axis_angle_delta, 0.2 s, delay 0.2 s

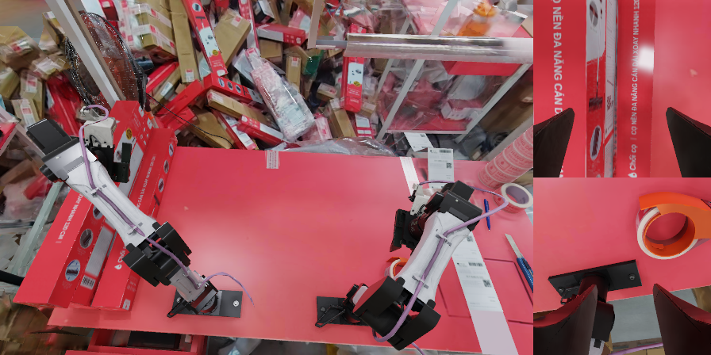R 140 -328 182, 17 -2 -99, -24 -97 -2, 53. L 273 486 301, 68 17 -72, 5 -98 -18, 87. Camera -127 41 913, 55 2 -83, 6 -100 1

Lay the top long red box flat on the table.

right position: -2.5 -1.4 -4.0; rotation: -0.27 0.80 -0.54 3.2; gripper: 4.7
left position: 0.8 5.6 0.8; rotation: 0.46 -0.79 -0.40 8.1
